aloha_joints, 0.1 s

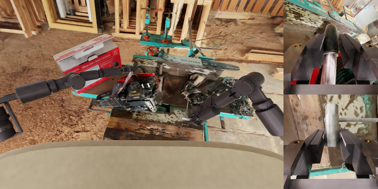R joints -67 58 65 -105 50 100 -39, 431 -280 88, 7 23 -97, 95 -30 0, 25. L joints -129 -73 162 -71 -70 7 -15, 704 58 206, 54 -76 -36, -47 -62 62, 23. Torso joints 389. Base. Head 0 56. Camera 121 0 796, 56 0 -83, 0 -100 0
[-2.256, -1.269, 2.821, -1.238, -1.230, 0.115, -0.255, 0.29, -1.172, 1.006, 1.132, -1.840, 0.867, 1.737, -0.680, 0.32, 0.389, 0.000, 0.000, 0.000, 0.000, 0.977]

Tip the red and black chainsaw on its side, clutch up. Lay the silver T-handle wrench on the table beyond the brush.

[-2.256, -1.268, 2.821, -1.236, -1.222, 0.110, -0.272, 0.00, -1.172, 1.006, 1.132, -1.840, 0.867, 1.737, -0.680, 0.23, 0.389, 0.000, 0.000, 0.000, 0.000, 0.974]
